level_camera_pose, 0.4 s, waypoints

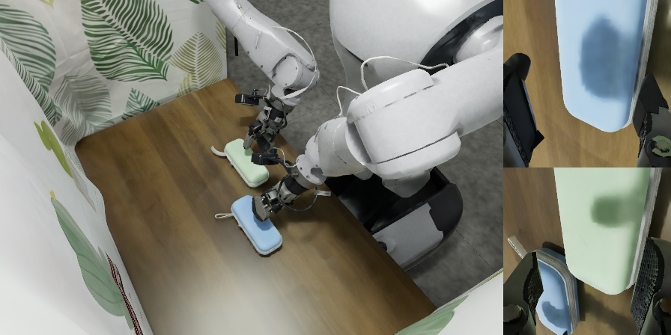R 1 788 627, -48 83 -29, 70 56 43, 58. L 33 787 415, -56 82 -15, 70 56 45, 58. Camera 873, -1 82 57, 100 1 0
R500697407452583471570556543058 L508697354444582485570556545058

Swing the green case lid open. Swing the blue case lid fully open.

R500699407452583470570556543058 L508699354444582485570556545058
